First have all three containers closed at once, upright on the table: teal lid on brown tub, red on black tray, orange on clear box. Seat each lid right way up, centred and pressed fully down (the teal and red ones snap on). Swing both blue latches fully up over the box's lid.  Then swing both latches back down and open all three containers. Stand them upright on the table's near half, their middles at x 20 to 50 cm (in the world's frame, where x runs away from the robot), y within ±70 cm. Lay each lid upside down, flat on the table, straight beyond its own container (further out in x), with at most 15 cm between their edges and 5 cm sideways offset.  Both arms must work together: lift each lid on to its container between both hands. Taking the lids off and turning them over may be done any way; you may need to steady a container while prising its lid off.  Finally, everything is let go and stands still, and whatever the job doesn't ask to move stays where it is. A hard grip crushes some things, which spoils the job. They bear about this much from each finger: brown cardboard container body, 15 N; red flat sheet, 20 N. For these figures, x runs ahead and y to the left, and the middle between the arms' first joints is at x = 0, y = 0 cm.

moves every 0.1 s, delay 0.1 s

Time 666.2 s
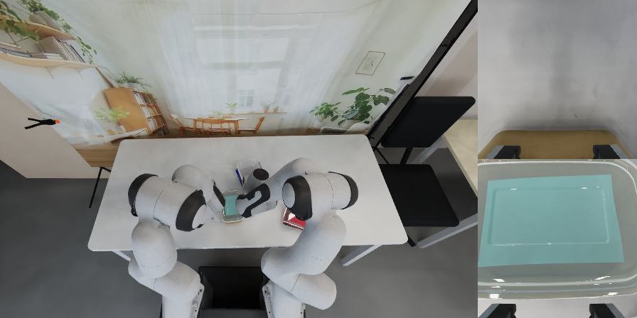C556 R503799383477597498490499599048e554661329 L470801379525597503488500599047e449656321

R490512495 L514509500500503500500
R489509495 L514506501501503499500
R488507495499502502500 L514505500501503499500
R488507494498502502500 L513505500
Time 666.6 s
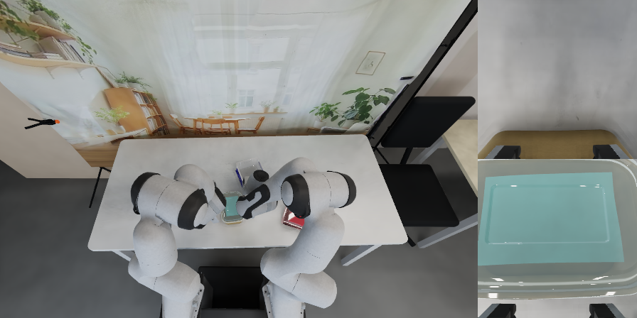C556 R504801383478597499490499599048e554662330 L470802379525597503488500599047e450657322

R488506494498502502500 L513505500
R488506494498502502500 L513505500
R488506494498501502500 L513505500
R488506494499501503500 L513505500
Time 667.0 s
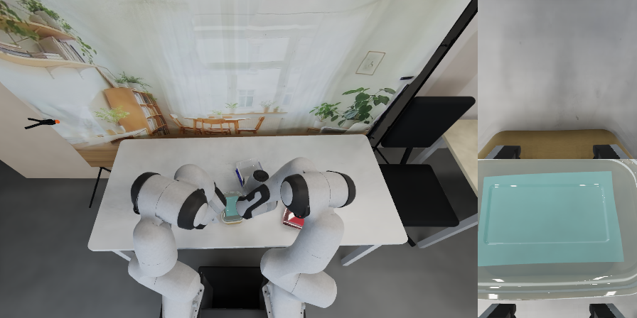C556 R504801383478597499490499600048e554662330 L470802379525597504488499599047e450657322

R488506494499501503500 L513505500
R488506494499501503500 L513505500
R493503495499501503500 L508502500
R498500495499501503500 L503499499
R503499496499501503500 L499498499
R507499496498501502500 L495498498
R512499496 L491497497
R516499495 L487496497
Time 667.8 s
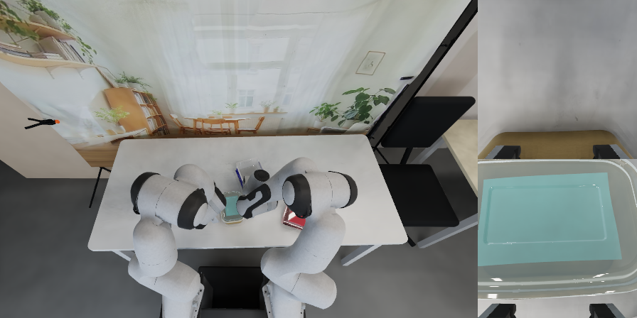C556 R504801384476597499491499600048e555662330 L470802379525597504488499599047e449657322

R510493496 L474489498
R502487497 L463481498499502500500
R497485497 L461477497
R488486498498498498500 L456477496499500500505
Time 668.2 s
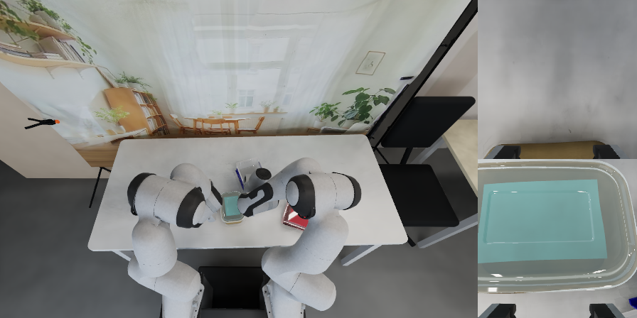C556 R504798385474597499492498600048e557661329 L464801380524597504490499599047e447656322

R483489499498498497500 L455480495499499501505
R479492499498499496500 L455484494
R473495500498500495500 L454488495
R470498501498500495500 L453491496498499501500
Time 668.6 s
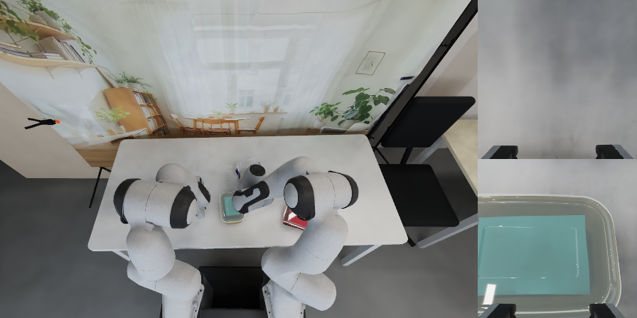C556 R496795387474597499489498599048e555661329 L451797383523597504489498599051e442654319

R469500503498500495500 L452492497
R481501502498500496500 L465493495
R481503503498500496505 L465493496
R480505504497500496505 L463494498499501500500
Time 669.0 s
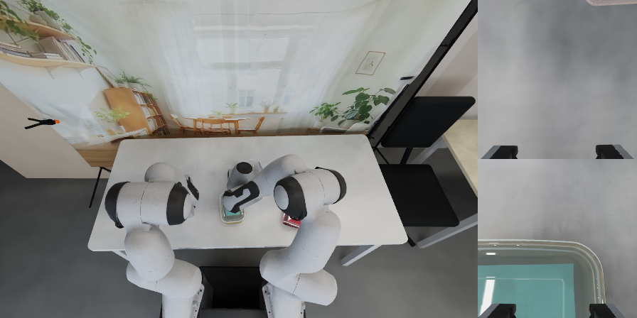C556 R484793389476597500488497599049e548662331 L437797384521598504486499599051e438654318

R474506506497500496505 L456494501
R480505504497500497500 L466494500
R478505504498500497500 L464495501499502500500
R477505506498500497500 L462496501
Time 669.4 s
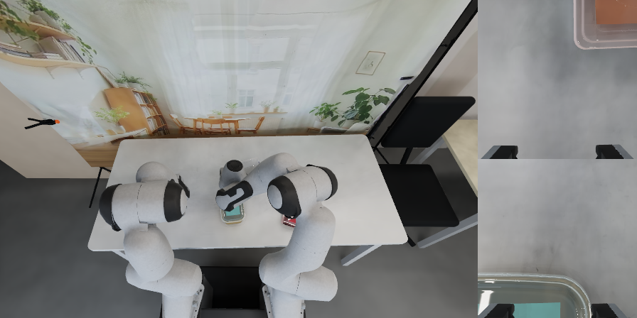C556 R475793391478597499487498599051e543664334 L426796385521598504485499599051e434654318

R472505507498500496500 L456497502499502501500
R480505505498500497500 L465499501
R477505506498500497505 L463501501498502501505
R476505508498500496505 L461502501498502501505
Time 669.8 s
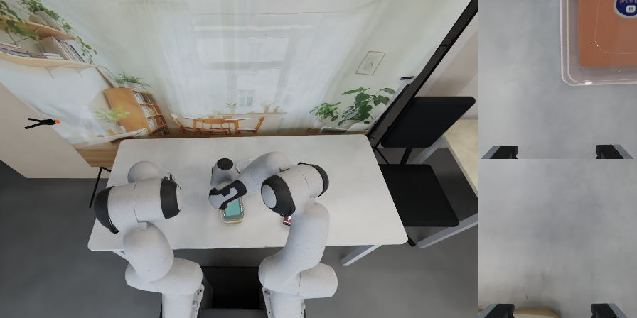C556 R465793393479598499486498599051e538666337 L415794386520598505484498599051e431654319

R471505510498500496500 L454502503498502501500
R479504507498500497500 L464502501498502501500
R477504508498500497500 L462501501497502501500
R475504509499500496500 L461501502497502501500
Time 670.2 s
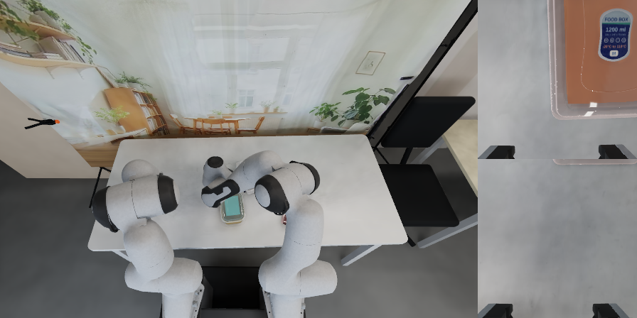C556 R456793395480598498485499599053e534669339 L404794388518598506483497599054e429655321

R470504511499500496500 L455501503497502501500
R478504508499501497500 L464501501
R476504509499500497505 L462502501498502501500
R475504510499500496505 L459502502498502501500
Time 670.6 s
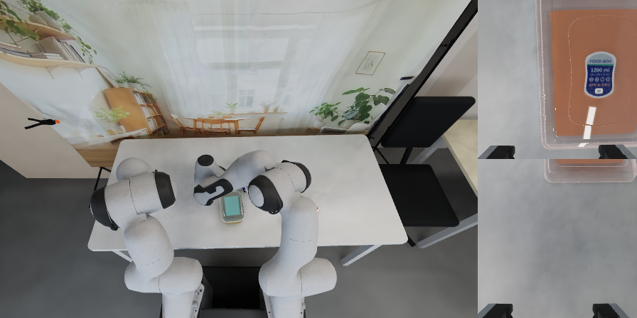C556 R446793397481598498484499599053e529673342 L393794390517598505482498598054e426657324

R469503512499500496500 L454502502497501501500
R477503510499500497500 L463501501497502501500
R475503511499500497500 L461501501497502501500
R473503512499500496500 L459501502497502501500
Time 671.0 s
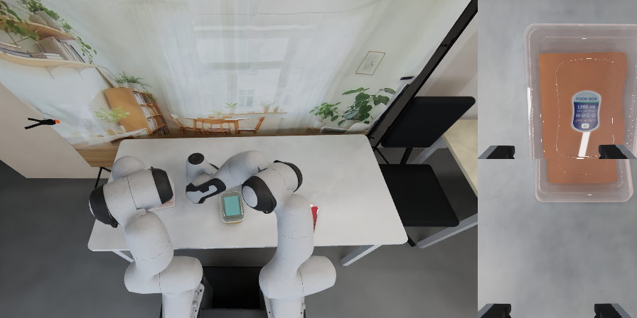C556 R437793400482598498483499599055e523677344 L382794391516599506481497598054e423659327

R468502514499500496500 L454501502497502501500
R476502511499500497500 L463501500497502501500
R474503511499500497505 L461503500497502501505
R475504512500500497505 L462504501497502501505
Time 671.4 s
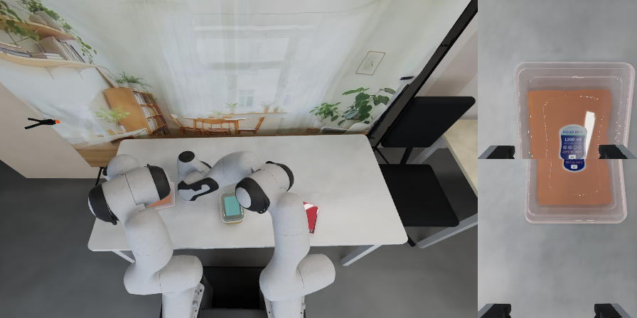C556 R427793402484599498482499598055e518682346 L370794393515599506480497598055e420661331

R474504513500500497500 L461504501497502501500
R477504512500501497500 L465503500497501501500
R481506511499501497500 L470505500497502500500
R485507510 L475507499497502500500
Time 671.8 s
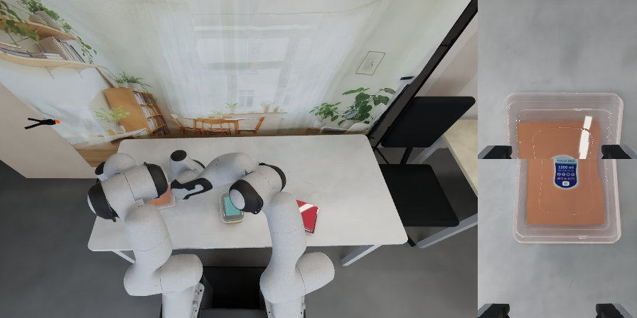C556 R419794404485599498482499598057e513687347 L361795395514599506480497598058e417664334

R489507509 L479508499497502500500
R491507509 L482507499498502500500
R493505508 L485506499
R495504507 L487505499
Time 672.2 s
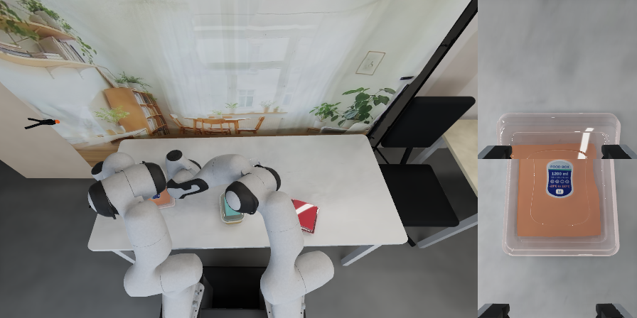C556 R415797405486599497482500598057e509692348 L355797395513599504480498598058e415667337

R495503506500500498500 L488504499
R495502506 L489504499
R496501506 L490503499
R499500505 L493502499
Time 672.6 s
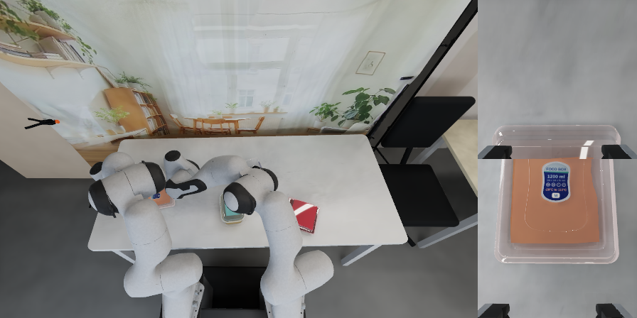C556 R412798406486599497481500598057e508694349 L352799395512599504480499598058e414669339

R501499505 L495501499
R503498504 L497500499
R503497504 L498499499
R504497504 L498499498
